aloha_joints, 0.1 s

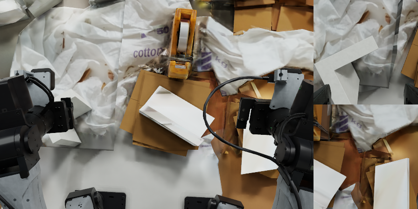R joints -13 77 100 -84 -7 -11, 276 -230 331, 51 1 -86, 0 -100 -1, 98. L joints 16 73 92 -85 5 7, 248 244 301, 41 3 -91, 13 -99 3, 69. Camera 148 2 983, 17 1 -98, 5 -100 0
[0.272, 1.282, 1.614, -1.488, 0.088, 0.118, 0.70, -0.222, 1.336, 1.745, -1.466, -0.124, -0.184, 1.00]

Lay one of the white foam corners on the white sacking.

[0.359, 1.149, 1.472, -1.489, 0.020, -0.092, 0.61, -0.222, 1.336, 1.745, -1.466, -0.124, -0.184, 1.00]
